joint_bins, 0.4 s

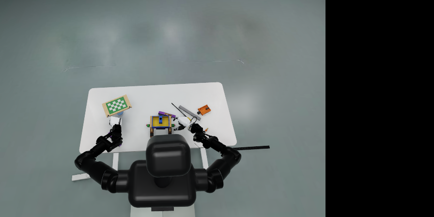R joints 40 -33 22 84 -84 -3 -15, 428 -96 49, -2 85 -53, 100 2 -1, 66, tips -45 109 188, -42 191 201, -49 123 148, -68 130 138, -88 137 128. L joints -35 39 -29 -87 112 -21 43, 431 339 29, 1 1 -100, 100 5 2, 35, tips 36 107 189, 39 179 200, 43 125 148, 65 130 140, 85 134 133. Camera -90 -7 1309, 47 0 -88, -1 -100 0

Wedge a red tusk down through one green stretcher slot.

128 128 128 128 128 128 128 198 128 128 128 128 128 128 128 128 128 128 128 128 128 128 128 135 121 120 133 136 125 127 87 128 128 128 128 128 128 128 128 128 128 128 128 128 128 128
